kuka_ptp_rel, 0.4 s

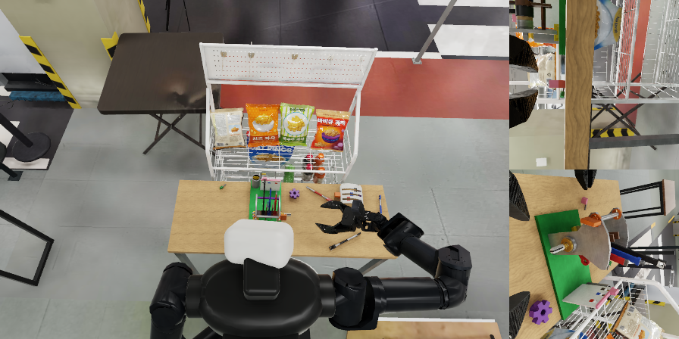R joints 126 -92 -83 -102 -53 -22 36, 368 -252 146, 32 83 -46, 93 -36 1, 80. L joints 32 13 -46 -102 176 15 -60, 273 68 42, 94 22 -27, -22 97 1, 25. Camera -112 20 1347, 50 -1 -86, 0 -100 1

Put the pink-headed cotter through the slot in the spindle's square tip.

R: GRIP(80.4)
L: PTP_REL {A1 1.07, A2 -1.74, A3 1.93, A4 2.16, A5 0.02, A6 1.81, A7 2.37}
L: GRIP(26.4)
